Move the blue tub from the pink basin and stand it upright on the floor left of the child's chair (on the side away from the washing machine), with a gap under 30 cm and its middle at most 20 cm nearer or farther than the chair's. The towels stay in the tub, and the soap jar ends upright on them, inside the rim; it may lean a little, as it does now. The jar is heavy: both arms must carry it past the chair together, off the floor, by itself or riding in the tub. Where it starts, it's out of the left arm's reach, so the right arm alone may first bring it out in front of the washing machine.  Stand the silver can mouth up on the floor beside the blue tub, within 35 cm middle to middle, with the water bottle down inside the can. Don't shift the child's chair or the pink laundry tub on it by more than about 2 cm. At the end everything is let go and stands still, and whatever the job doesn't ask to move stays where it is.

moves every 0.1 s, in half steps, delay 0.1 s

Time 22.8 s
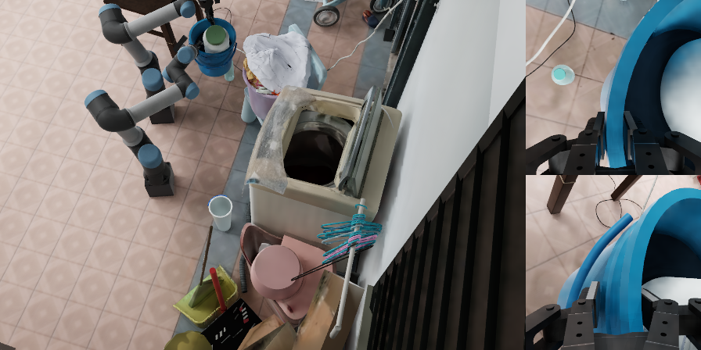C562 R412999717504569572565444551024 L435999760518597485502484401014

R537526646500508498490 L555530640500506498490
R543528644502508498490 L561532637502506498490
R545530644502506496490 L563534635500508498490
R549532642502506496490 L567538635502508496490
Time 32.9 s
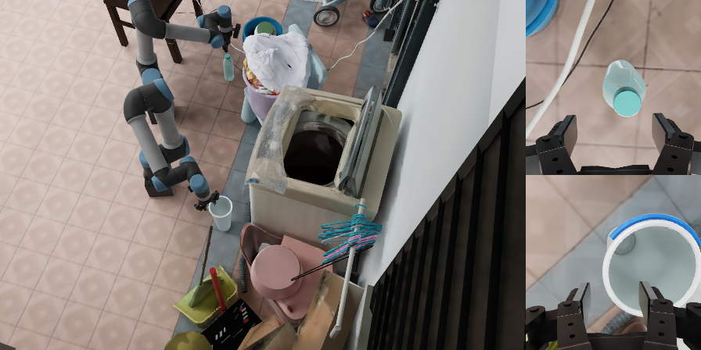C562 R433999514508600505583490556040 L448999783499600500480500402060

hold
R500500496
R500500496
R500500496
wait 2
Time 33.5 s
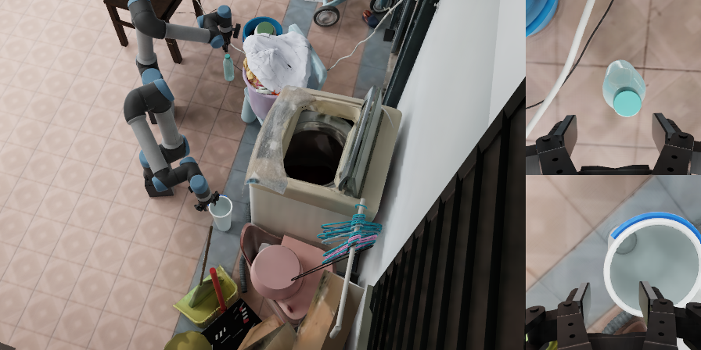C562 R433999514508600505583491555040 L448999783499600500480500402060

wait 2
R500514500 L498506490
R500526498 L496514480
R500550500 L494536478
R500564500 L496552482
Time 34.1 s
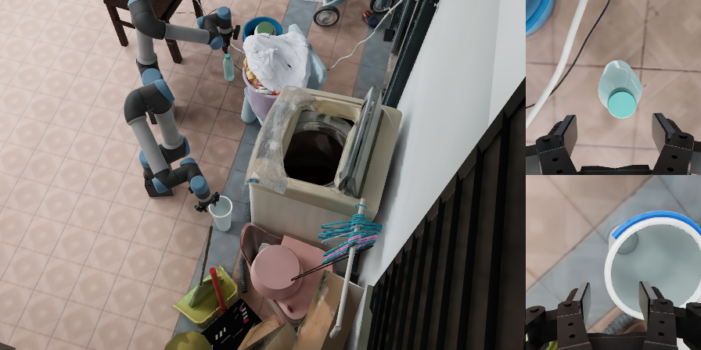C562 R433999514508600505583491555040 L447999781500600500480500402060

R500576500 L498566492
R500574500 L500570496
R498560500 L500558500
R498546502 L498546500
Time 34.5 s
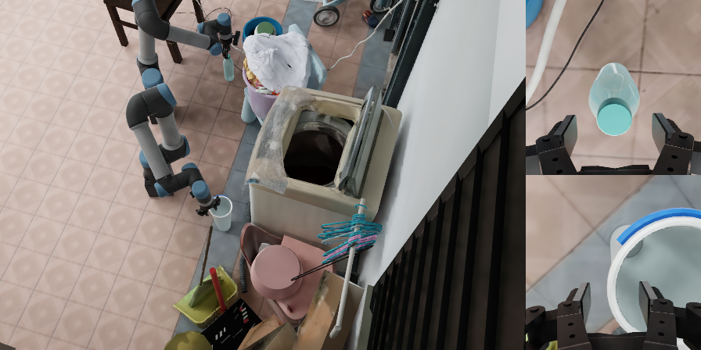C562 R433999514508600505583491555040 L447999780500600500480500402060

R498524500500500500482 L498524500498500500482
R498512500500500502482 L498514500498500500482
R498502500500500500471 L498506500498500500468
R500502502500500500485 L498506500500500500482
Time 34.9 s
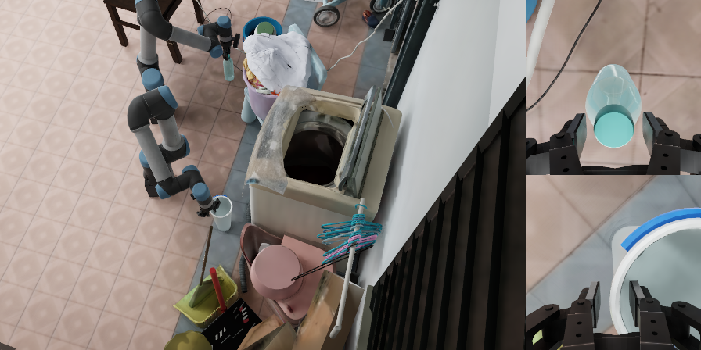C562 R433999514507600505583492555021 L447999779500600500480500402042

R500502500500500500479 L498506500500500502460
R500502500500500500489 L500504500500500502470
R498502500500500500490 L498504500500500502471
R500502502500500500490 L498506500500500500471
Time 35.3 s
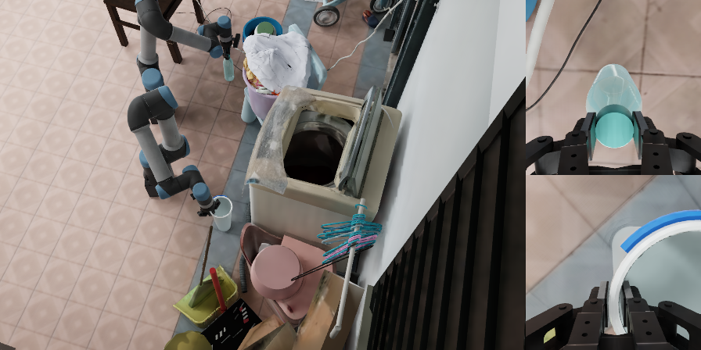C562 R433999513507600504583492555010 L447999780500600500480500402029

R498496502 L498500500
R498490502 L498492500
R498474500 L498476500
R500462498 L500464500
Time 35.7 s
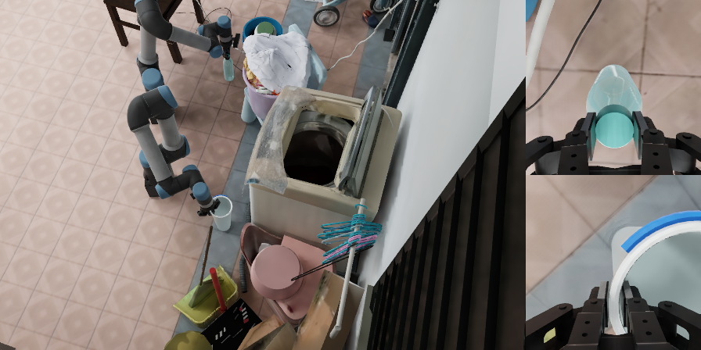C562 R433999514507600505583492555010 L447999779500600500480500402029

R502448498 L502450500
R500444498 L502444502
R502446498 L502446502
R500456498 L502454502
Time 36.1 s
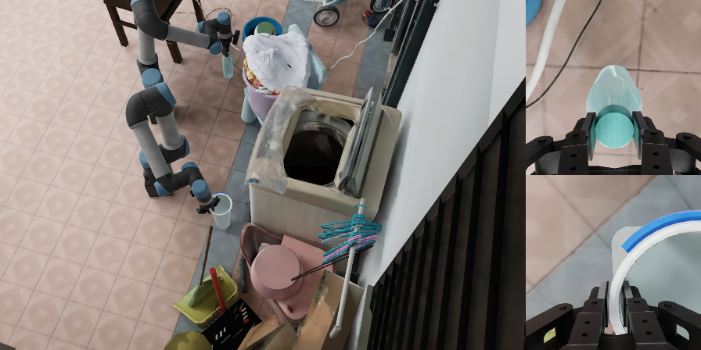C562 R433999514507600505583492555010 L446999779499600500480500402029

R502474496 L502474500
R500486496 L504486502
R502494496 L504494502
R500494498 L504494502
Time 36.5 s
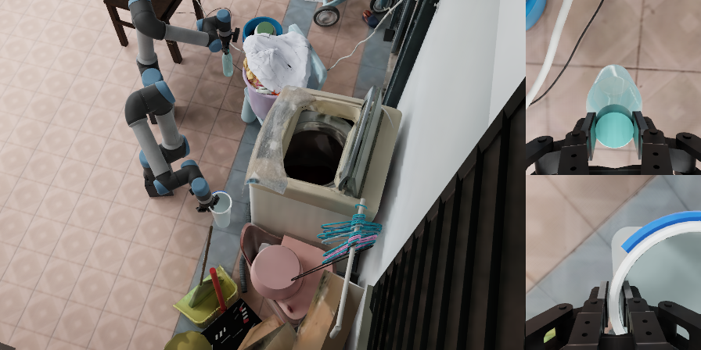C562 R433999514507600505583492555010 L446999779500600500480500402029

R500494498 L502496500
R500494498 L502496502
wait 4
R500488500 L500486500
R500476502 L500474500
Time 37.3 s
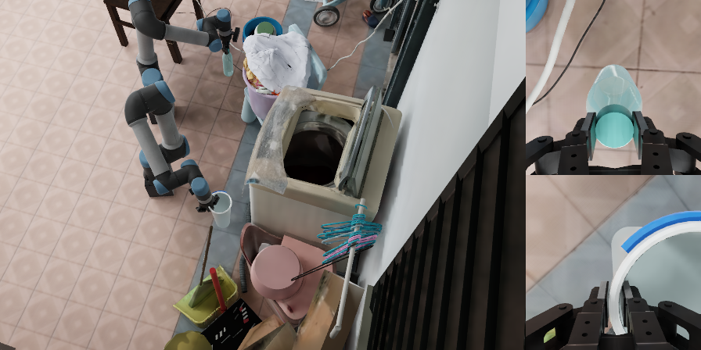C562 R433999514507600504583492555010 L447999780500600500480500402029

R500470518 L494454502
R502474534500496500490 L488442506
R503482562500494498490 L472424514
R503488578500492498490 L460414520
